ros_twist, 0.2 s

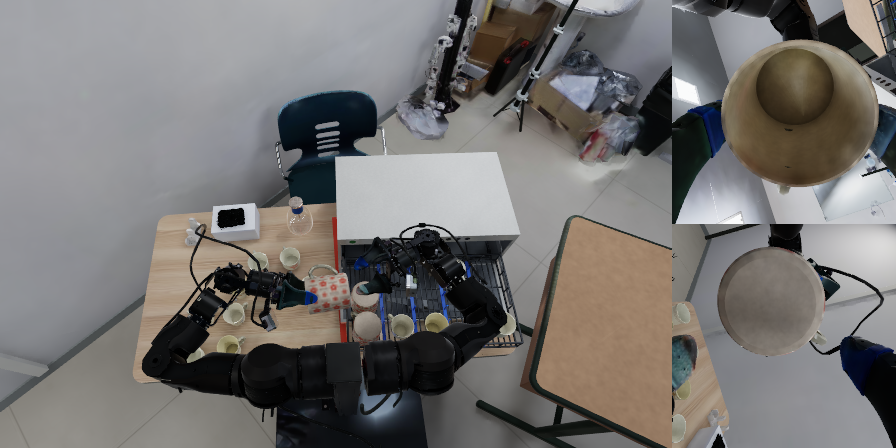R 205 -39 408, -42 91 5, 23 5 97, 90. L 176 61 410, -21 -97 -14, 52 1 -85, 81. Camera -129 16 1263, 50 -2 -87, -7 -100 -2

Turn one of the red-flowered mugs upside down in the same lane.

right_twist: {linear: {x: -0.016, y: 0.028, z: 0.003}, angular: {x: 0.00, y: 0.00, z: 0.00}}
right_gripper: {position: 0.091}
left_twist: {linear: {x: 0.000, y: 0.000, z: 0.000}, angular: {x: 0.00, y: 0.00, z: 0.00}}
left_gripper: {position: 0.040}
